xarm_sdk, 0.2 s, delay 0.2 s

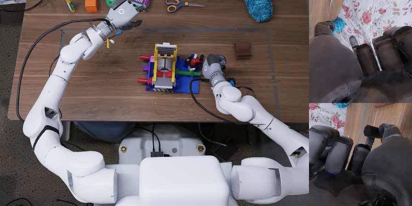R 504 -252 131, 50 -71 -50, -83 -55 -6, 16, tips -54 -156 227, -53 -178 227, -25 -142 131, -7 -151 124, 12 -154 121. L 673 89 262, 55 -38 -74, 62 -41 67, 37, tips -55 142 227, -56 189 228, -20 146 129, -1 148 123, 18 153 118. Camera -14 54 1279, 29 -1 -96, -2 -100 0
right.set_servo_cartesian([504.1, -252.1, 130.8, -173.6, -59.9, -62.2])
right.set_gripper_position(140)
right.move_thumb(-53.6, -155.8, 226.9)
right.move_index(-52.8, -178.4, 227.0)
right.move_middle(-25.3, -141.9, 130.5)
right.move_ring(-7.0, -150.5, 123.6)
right.move_little(12.2, -154.4, 120.9)
left.set_servo_cartesian([673.4, 88.6, 262.0, 138.1, 0.6, 56.5])
left.set_gripper_position(327)
left.move_thumb(-54.7, 142.3, 227.5)
left.move_index(-55.6, 188.7, 227.8)
left.move_middle(-20.4, 145.6, 129.1)
left.move_ring(-1.0, 148.5, 123.3)
left.move_little(18.1, 153.2, 118.4)

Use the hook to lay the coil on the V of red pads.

right.set_servo_cartesian([511.4, -270.9, 100.2, -174.1, -59.5, -64.1])
right.set_gripper_position(0)
right.move_thumb(-53.6, -155.7, 227.0)
right.move_index(-52.8, -178.3, 226.9)
left.set_servo_cartesian([673.4, 88.6, 262.1, 138.1, 0.6, 56.4])
left.set_gripper_position(338)
left.move_thumb(-54.7, 143.0, 227.4)
